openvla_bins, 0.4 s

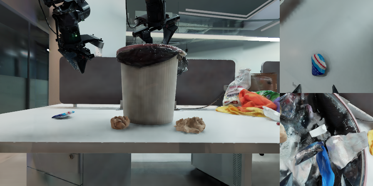R 67 -167 542, 14 65 74, 89 -41 18, 56. L -219 -89 534, -7 73 68, 78 46 -42, 35. Camera 112, 2 -100 -1

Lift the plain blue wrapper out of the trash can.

132 128 125 128 130 122 164 131 122 125 130 130 121 103
